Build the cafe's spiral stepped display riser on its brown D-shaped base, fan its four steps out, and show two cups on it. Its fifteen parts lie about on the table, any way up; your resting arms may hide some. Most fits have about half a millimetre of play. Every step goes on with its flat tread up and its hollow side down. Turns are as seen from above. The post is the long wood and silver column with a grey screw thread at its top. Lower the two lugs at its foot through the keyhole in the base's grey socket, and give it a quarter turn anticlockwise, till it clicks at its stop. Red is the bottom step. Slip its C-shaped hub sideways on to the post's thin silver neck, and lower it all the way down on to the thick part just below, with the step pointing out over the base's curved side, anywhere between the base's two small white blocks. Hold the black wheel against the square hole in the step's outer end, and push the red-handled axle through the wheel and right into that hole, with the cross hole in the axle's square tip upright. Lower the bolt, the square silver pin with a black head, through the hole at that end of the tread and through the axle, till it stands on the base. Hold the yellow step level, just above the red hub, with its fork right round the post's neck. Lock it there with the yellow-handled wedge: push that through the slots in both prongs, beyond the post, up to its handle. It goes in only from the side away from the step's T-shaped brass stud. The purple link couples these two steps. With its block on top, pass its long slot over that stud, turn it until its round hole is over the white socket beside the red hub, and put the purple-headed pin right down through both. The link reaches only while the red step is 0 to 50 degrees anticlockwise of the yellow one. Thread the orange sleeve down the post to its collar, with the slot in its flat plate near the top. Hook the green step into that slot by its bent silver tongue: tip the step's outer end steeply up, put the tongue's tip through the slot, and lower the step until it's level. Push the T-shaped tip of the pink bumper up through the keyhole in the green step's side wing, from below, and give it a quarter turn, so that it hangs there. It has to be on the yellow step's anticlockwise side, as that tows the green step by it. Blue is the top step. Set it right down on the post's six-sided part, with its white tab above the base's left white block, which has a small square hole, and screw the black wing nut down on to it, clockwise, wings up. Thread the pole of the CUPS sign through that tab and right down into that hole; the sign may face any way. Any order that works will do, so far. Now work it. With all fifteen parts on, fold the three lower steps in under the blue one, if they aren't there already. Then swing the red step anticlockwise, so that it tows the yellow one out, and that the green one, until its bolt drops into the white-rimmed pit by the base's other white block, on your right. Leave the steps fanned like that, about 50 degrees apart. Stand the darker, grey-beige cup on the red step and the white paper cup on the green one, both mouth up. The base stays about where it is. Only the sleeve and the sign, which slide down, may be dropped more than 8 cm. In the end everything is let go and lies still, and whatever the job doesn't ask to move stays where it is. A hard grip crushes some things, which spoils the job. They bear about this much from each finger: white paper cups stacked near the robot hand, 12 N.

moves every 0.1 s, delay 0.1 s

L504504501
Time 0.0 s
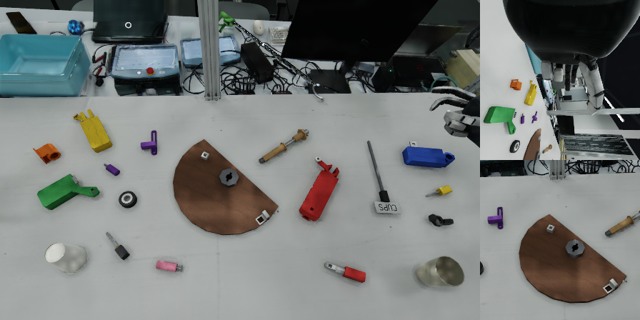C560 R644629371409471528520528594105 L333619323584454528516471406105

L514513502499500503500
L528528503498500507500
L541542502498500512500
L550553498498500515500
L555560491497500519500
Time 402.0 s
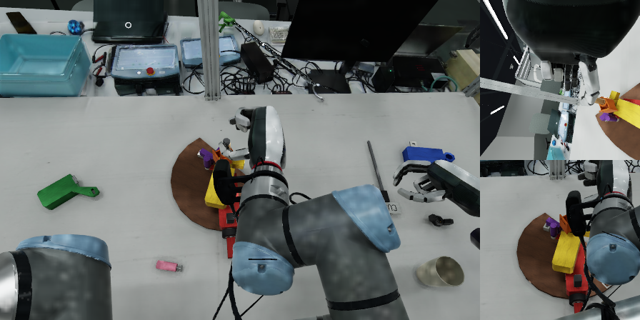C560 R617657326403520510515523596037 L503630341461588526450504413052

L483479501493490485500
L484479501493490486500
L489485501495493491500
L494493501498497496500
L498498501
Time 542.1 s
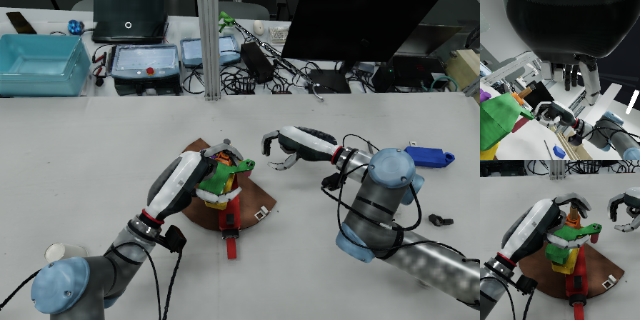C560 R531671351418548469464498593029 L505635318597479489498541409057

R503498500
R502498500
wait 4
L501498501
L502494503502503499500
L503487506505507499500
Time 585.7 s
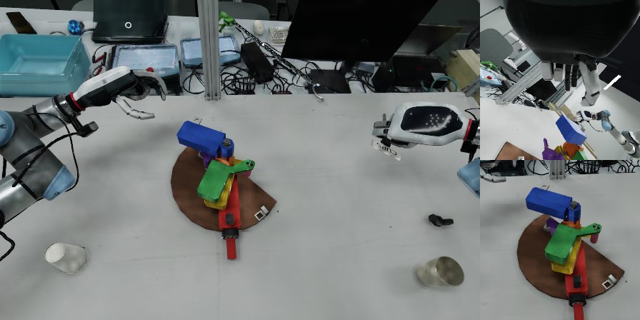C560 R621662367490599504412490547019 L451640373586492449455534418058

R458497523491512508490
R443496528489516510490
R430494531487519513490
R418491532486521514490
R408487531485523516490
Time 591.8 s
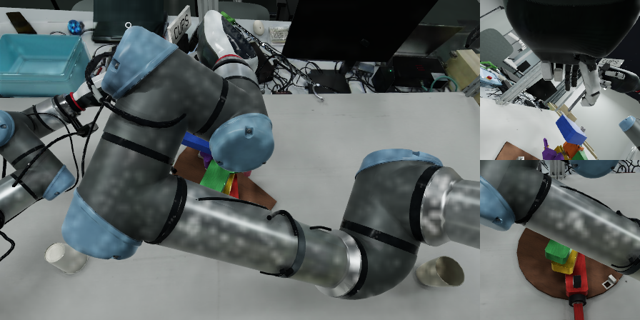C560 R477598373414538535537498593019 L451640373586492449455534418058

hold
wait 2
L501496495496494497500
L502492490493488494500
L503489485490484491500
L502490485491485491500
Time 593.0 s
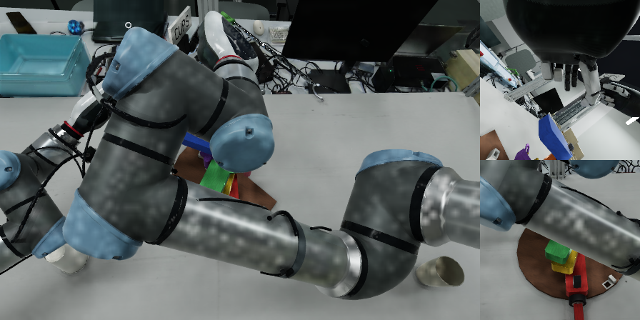C560 R478599373414538535537498593019 L453632364593468483490521403058

L502489485491485491500
L503489485491485491500
L503489485491485492500
L503489486491484491500
L504488486491485491500
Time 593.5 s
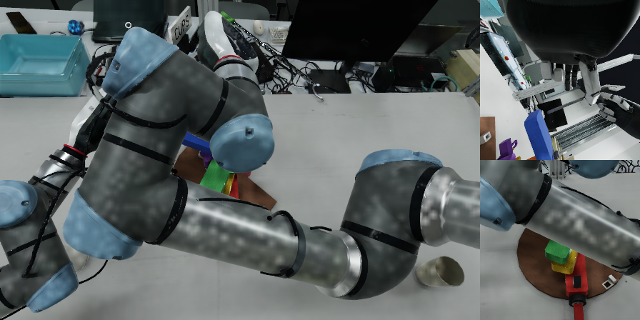C560 R477599373414538535537498593019 L454627358589455511516507401058

L503492490494490494500
L502496495497496497500
hold
hold
hold
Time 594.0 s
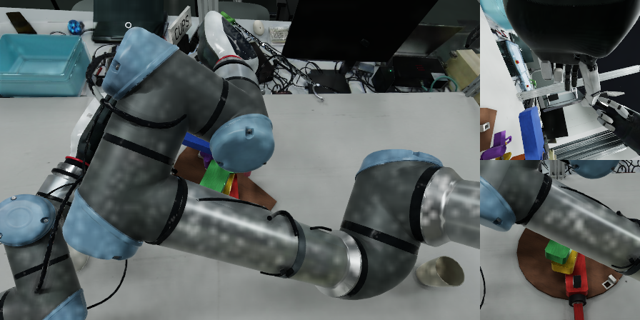C560 R477599373414538535537498593019 L454625355584451524527499404058

hold
R500501501
R501502501
R501503501501500499490
R501503500
R501503500
R501503500
R501503501
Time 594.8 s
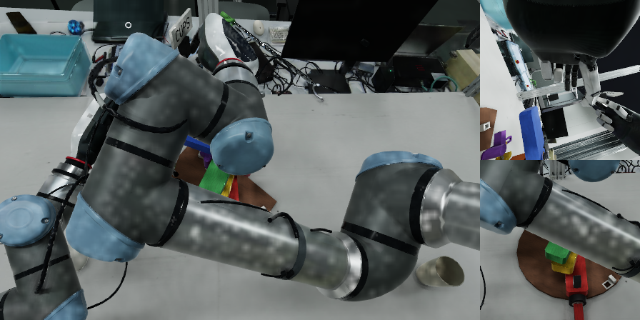C560 R478600373415538536537497593019 L455625355584451524527499404058

R500502500501501500490
R500502500
R500503500
R501503501501500499490
R501504501
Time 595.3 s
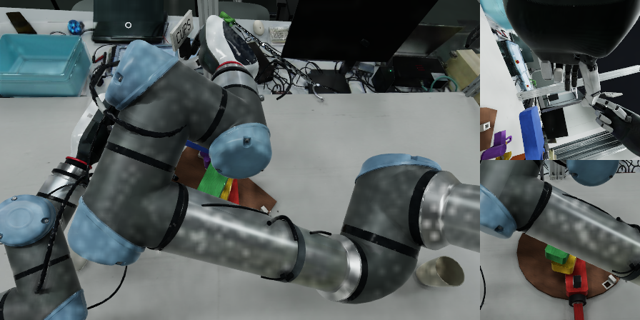C560 R478601373415538537538496592019 L455625355584451524527499404058

R501503500
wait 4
R500500500
R499501500
R499502500500502500490
R499503501
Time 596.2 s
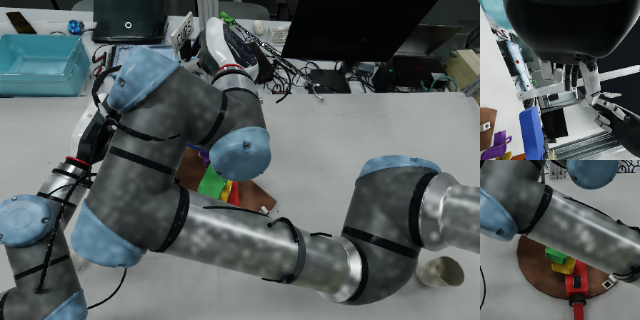C560 R478602373415538537538495592019 L455625355584451524527499404058

R499502500
R499501500
hold
R500502500
hold
R500503500
R499502500
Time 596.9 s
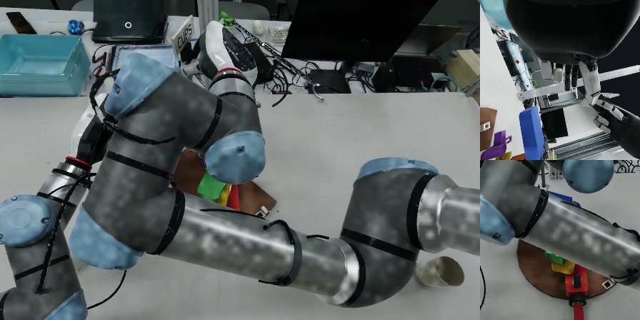C560 R479604373416538538540495592019 L455625355584451524527499404058

R500503500
R500503500
R500504500
R500503500
R500504500
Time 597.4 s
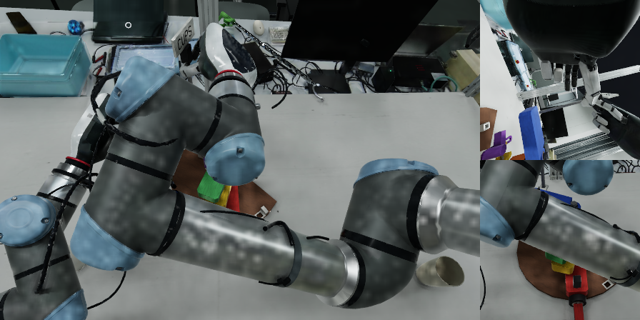C560 R478604373416538538540495592019 L455625355584451524527499404058

R500503501
R500503500
R500504501
R500504500
R500503500
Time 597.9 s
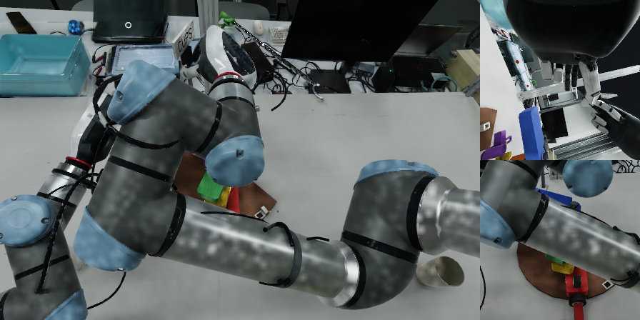C560 R478606373416538538540495592019 L455625355584451524527499404058

R500503500
R500503500
R500504500
R500504500
R500503501
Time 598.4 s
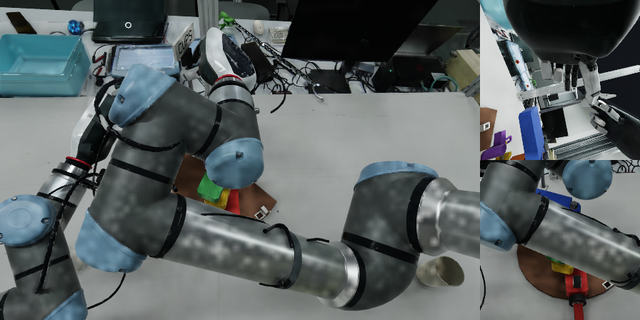C560 R478607373416538538540495592019 L455625355584451524527499404058

hold
hold
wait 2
R501506500
R501512501
R501517501
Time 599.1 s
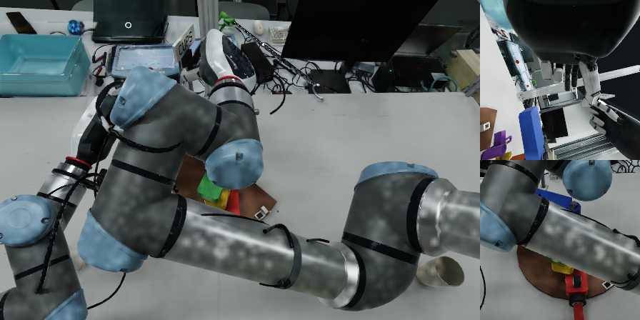C560 R478608373416538538540495592019 L455625355584451524527499404058

R501517501
R501516500
R501516500
R500517500
R500517501
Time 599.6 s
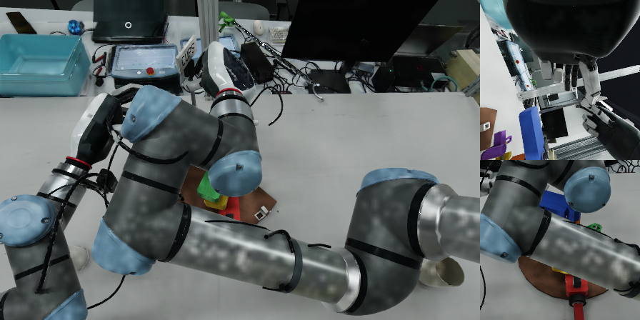C560 R479616374416538538540495592019 L455625355584451524527499404058

R500517501
R501517501
R501517500499501500490
R501517501
R500516501
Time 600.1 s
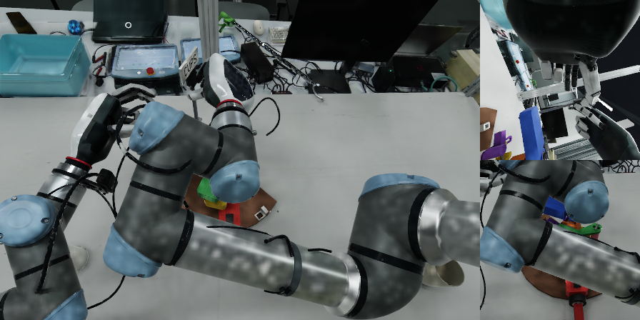C560 R479623374416539539540495591019 L455625355584451524527499404058

R500516500
R500517500
R501517500
R500516501
R501516501500500501490
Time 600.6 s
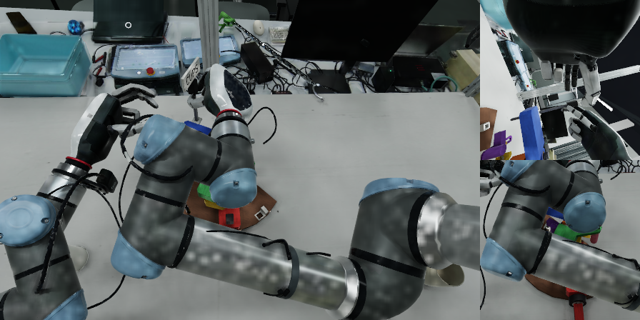C560 R479631374416539539540495591019 L455625355584451524527499404058

R500517501
R501516501
R500511500
R501509500
R500510500
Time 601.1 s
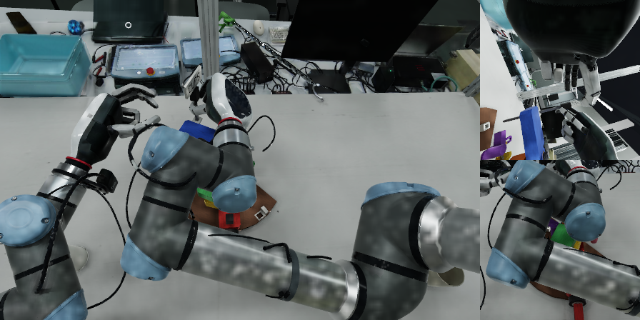C560 R480637375416538539540496591019 L455625355584451524527499404058

R500512500
R500511500
R500510500
R501509501
R500507500
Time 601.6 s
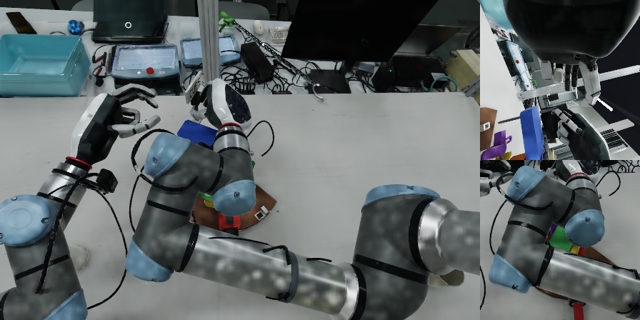C560 R480642375416538539540496591019 L455625355584451524527499404058

R500506500499500500490
R500506500
R500506500
R500504501
R500505501
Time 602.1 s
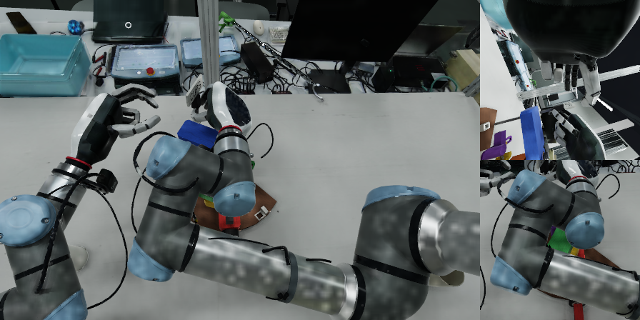C560 R480644375416538538540497591019 L455625355584451524527499404058

R500505500
R500504500
R500503500
R500503500
R500503500
